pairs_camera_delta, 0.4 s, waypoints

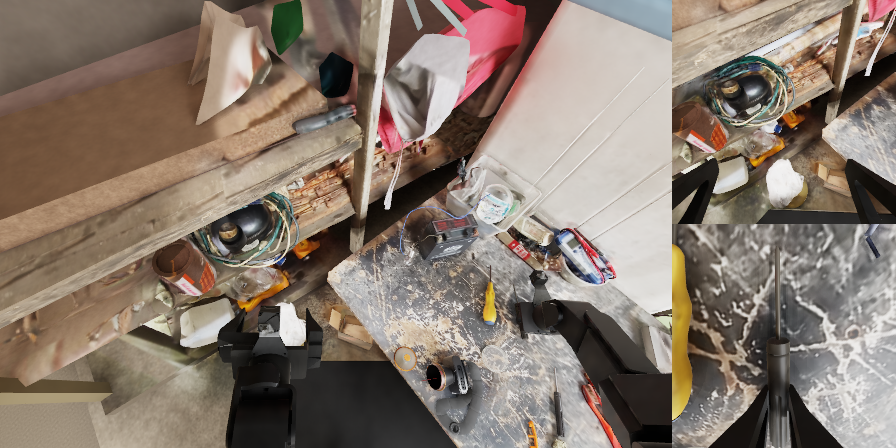R 467 242 746, 2 37 93, 100 7 -5, 14. L -99 151 490, -9 -50 86, 99 5 13, 99. Base. Camera 790, -1 -49 -87

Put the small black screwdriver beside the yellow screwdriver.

R: position x=-2 y=+0 z=+0 rotation rx=+0.0 ry=-0.3 rz=-0.2 grip=+17 | L: position x=+0 y=+0 z=+0 rotation rx=+0.0 ry=+0.0 rz=-0.1 grip=-1 | base forward=+0 left=+0 turn_left=+0.0
